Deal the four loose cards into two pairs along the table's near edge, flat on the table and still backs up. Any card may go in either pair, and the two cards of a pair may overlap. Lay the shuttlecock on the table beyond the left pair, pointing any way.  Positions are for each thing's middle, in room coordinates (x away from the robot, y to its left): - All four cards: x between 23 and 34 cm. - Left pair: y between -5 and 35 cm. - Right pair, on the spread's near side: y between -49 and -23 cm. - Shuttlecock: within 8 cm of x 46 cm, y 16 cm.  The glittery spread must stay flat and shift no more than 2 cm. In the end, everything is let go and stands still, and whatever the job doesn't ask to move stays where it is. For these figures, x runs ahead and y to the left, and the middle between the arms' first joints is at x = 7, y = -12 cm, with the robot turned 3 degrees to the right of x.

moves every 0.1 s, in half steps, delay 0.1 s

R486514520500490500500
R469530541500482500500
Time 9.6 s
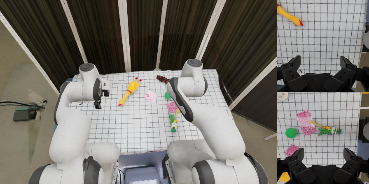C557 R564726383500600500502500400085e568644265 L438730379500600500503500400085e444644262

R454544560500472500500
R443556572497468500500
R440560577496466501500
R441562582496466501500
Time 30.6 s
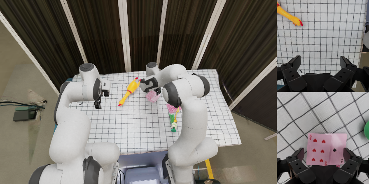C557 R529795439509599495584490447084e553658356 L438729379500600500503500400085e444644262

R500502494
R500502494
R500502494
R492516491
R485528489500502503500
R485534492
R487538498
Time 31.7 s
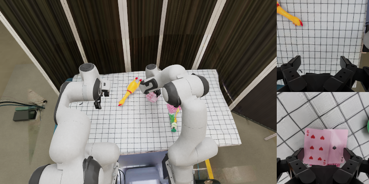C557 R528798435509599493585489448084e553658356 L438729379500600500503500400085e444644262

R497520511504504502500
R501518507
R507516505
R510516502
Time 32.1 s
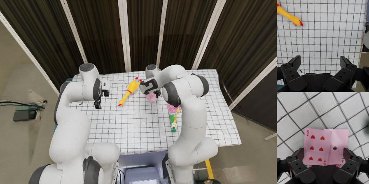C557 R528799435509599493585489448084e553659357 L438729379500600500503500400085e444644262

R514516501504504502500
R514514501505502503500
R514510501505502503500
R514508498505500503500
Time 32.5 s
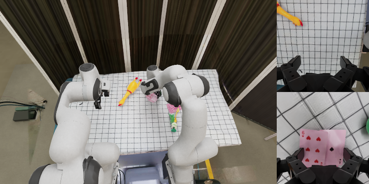C557 R530800434509599493584489448084e553659357 L438729379500600500503500400085e444644262

R513506497
R512506495
R509506498
R504506499
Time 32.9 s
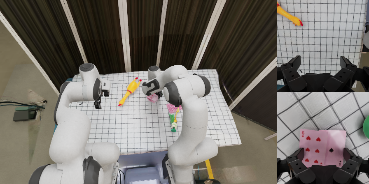C557 R532801434508599493585490448084e554658357 L438729379500600500503500400085e444644262

R501506501
R500506503
R500506503
R500506503
R500506503
R500506503
R500506503
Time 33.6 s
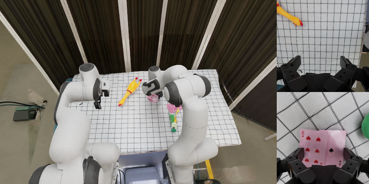C557 R532801433508599493585490448084e554658356 L438729379500600500503500400085e444644262

R501506501
R501504501
R503504500
R503504500
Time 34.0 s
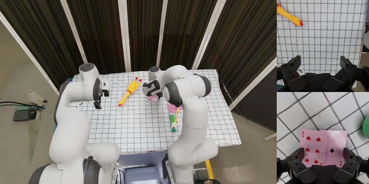C557 R532801434507600495585491448084e554658356 L438729379500600500503500400085e444644262

R503504500
R503504500
R503504500
R501504501
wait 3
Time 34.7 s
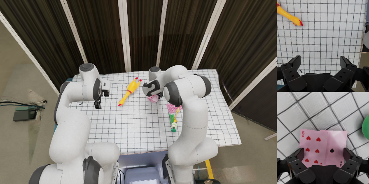C557 R533801434507600495585491447084e554658356 L438729379500600500503500400085e444644262

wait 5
R499492501
R499480501
R488458505499506499500
R481436509499512499500
R472432514497518497500
R466432516498522494500
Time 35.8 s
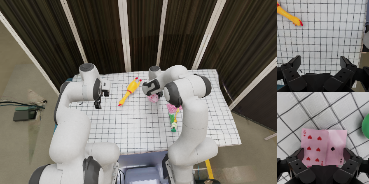C557 R532799434507600495584492446084e554657356 L438729379500600500503500400085e444644262

R474448513498518494500
R485466508499514496500
R496478504499510496500
R501484501497508497500
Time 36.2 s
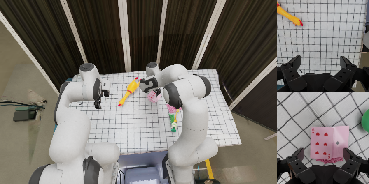C557 R527793436507600495581491441084e553656353 L438729379500600500503500400085e444644262

R503484500497508497500
R500484500497506497500
R500484500497506497500
R500484500497506497500
R499484501497506497500
R499484501497506497500
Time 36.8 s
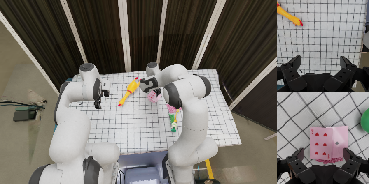C557 R528793436507600494580491441084e553656353 L438729379500600500503500400085e444644262

R499484501499506499500
R499484501
R499486501
R499486501
R499486501
R499486501
R499486501
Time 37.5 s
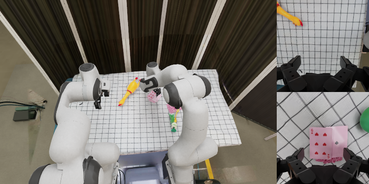C557 R528793436507600494580491440084e553656353 L438729379500600500503500400085e444644262

R499486501
R499488501
R497492500
hold
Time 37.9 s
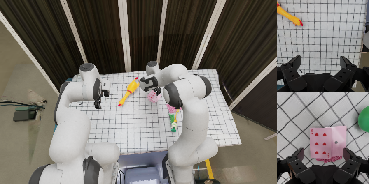C557 R528791436508600494578490439084e553655353 L438729379500600500503500400085e444644262

hold
R501504499
R503504500
R503504500
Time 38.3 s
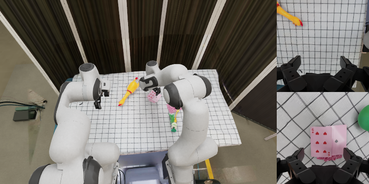C557 R527790436508599493578490438084e553655353 L438729379500600500503500400085e444644262

R503504500
R504518504500500497489
R502530509500500497489
R501540510500500497493
R502538511
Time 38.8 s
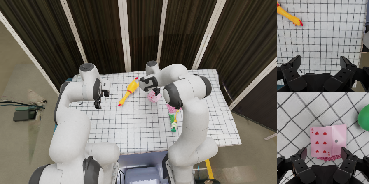C557 R527791436508599493578490438073e553655353 L438729379500600500503500400085e444644262

R501540516
R499538517
R500536518
R499536520
